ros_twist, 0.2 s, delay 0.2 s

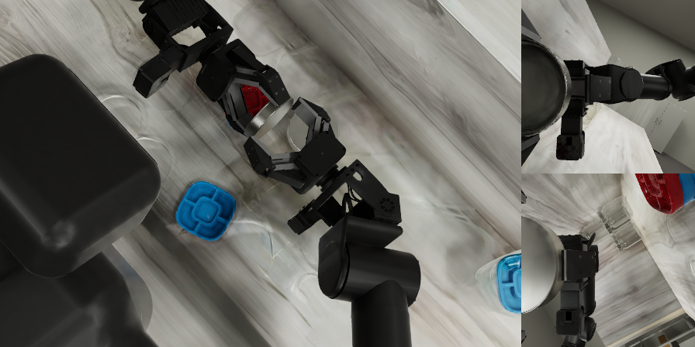R 322 1 206, -3 100 3, -87 -4 50, 107. L 323 -8 205, -1 -100 -1, -50 1 -86, 84. Camera 145 -180 1201, 11 12 -99, 74 -68 0

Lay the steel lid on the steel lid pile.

right_twist: {linear: {x: 0.002, y: 0.001, z: 0.003}, angular: {x: -0.01, y: 0.00, z: -0.02}}
right_gripper: {position: 0.075}
left_twist: {linear: {x: -0.002, y: 0.001, z: 0.002}, angular: {x: 0.00, y: 0.00, z: 0.00}}
left_gripper: {position: 0.073}
